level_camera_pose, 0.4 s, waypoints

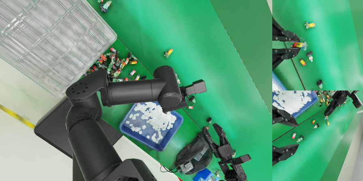R 651 589 -379, -7 67 73, 99 -4 14, 61. L 445 672 -123, 49 85 20, 39 0 -92, 20. Camera 758, 35 91 -23, 93 -36 0
R663647155493567573599496514061 L611668219549585520539500408020

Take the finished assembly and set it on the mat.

R658654166473571565591497541060 L622667209553585497495500400000
